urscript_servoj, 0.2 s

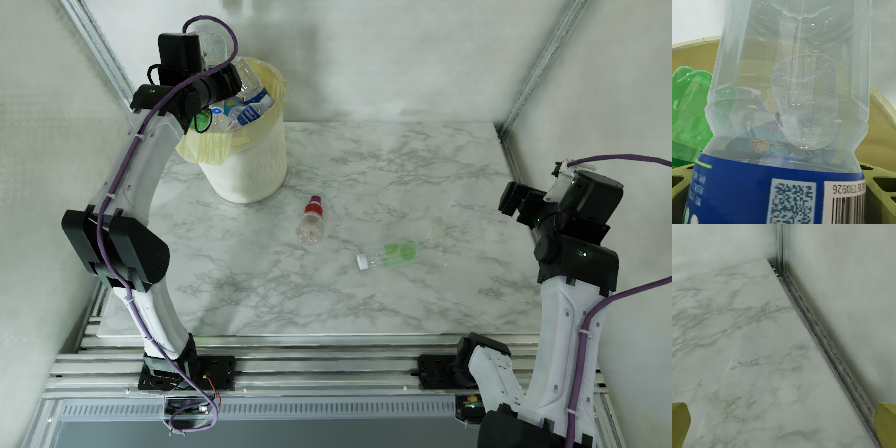R joints -20 51 60 -42 0 0, 267 -412 296, 78 -32 -54, -38 -93 0, 93. L joints -7 110 117 -36 -6 -22, 555 242 336, 87 -2 -49, 14 -95 29, 60. Camera -110 -9 851, 51 -1 -86, -1 -100 1
servoj([-0.3431, 0.8836, 1.0510, -0.7346, -0.0002, 0.0070]) # right
rq_move(0) # right
servoj([-0.1250, 1.9223, 2.0376, -0.6255, -0.1134, -0.3920]) # left
rq_move(91) # left

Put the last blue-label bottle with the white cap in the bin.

servoj([-0.1250, 1.9223, 2.0376, -0.6255, -0.1134, -0.3910]) # left
rq_move(181) # left
